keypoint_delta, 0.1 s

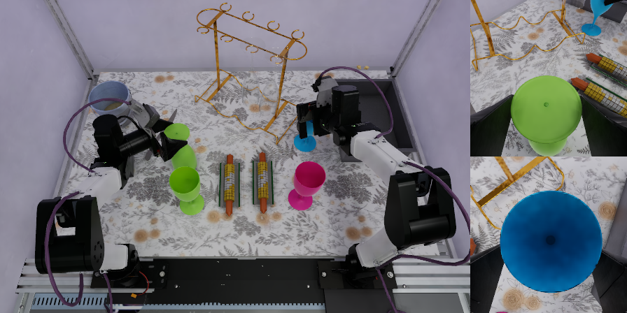R 226 811 592, -26 59 76, 95 1 31, 90. L -172 772 528, 81 12 57, 58 -2 -82, 75. Camera 945, -1 86 50, 100 1 0

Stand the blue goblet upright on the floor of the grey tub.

R499501506502497506502495504 L499478505493498511511493488
